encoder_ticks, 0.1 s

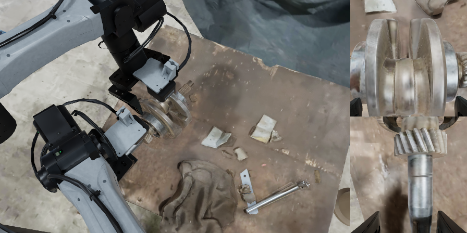R joints 63 127 106 -56 21 76, 275 94 71, 42 3 -91, -24 -96 -15, 53. L joints -20 136 130 -83 26 83, 412 81 110, -12 -42 -90, -97 24 2, 83. Camera 149 -101 704, 37 18 -91, 43 -90 0
2761,3491,3258,1415,2290,2910,53,1821,3592,3529,1106,2343,2995,83

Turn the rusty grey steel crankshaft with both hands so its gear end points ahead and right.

2753,3496,3244,1416,2285,2902,52,1815,3589,3531,1106,2360,2988,82
